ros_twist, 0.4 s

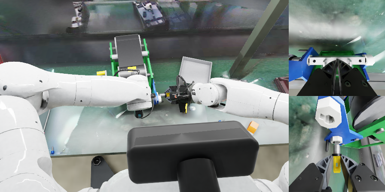R 470 -88 83, 43 54 -72, 83 7 55, 16. L 441 63 106, 43 5 -90, -10 99 0, 6. Camera 11 48 872, 50 -3 -87, -5 -100 0

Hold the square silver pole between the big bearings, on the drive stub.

right_twist: {linear: {x: -0.004, y: 0.010, z: 0.001}, angular: {x: 0.00, y: -0.06, z: -0.01}}
right_gripper: {position: 0.000}
left_twist: {linear: {x: 0.001, y: 0.001, z: 0.000}, angular: {x: 0.00, y: 0.00, z: 0.00}}
left_gripper: {position: 0.000}
